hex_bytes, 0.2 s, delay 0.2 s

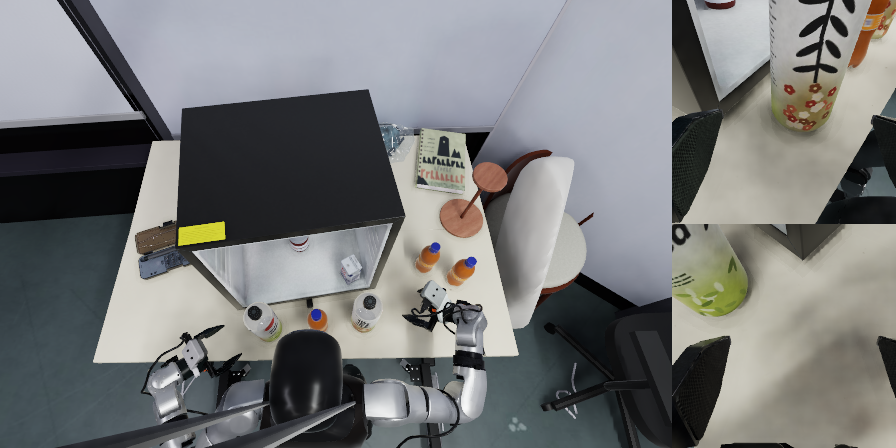R 216 949 234, -68 65 35, 56 14 82, 84. L -275 931 131, 76 31 57, 61 -2 -79, 84. Camera 1031, 0 89 45, 100 0 0

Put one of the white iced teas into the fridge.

8008008008008008000008017F77F78077EF808000
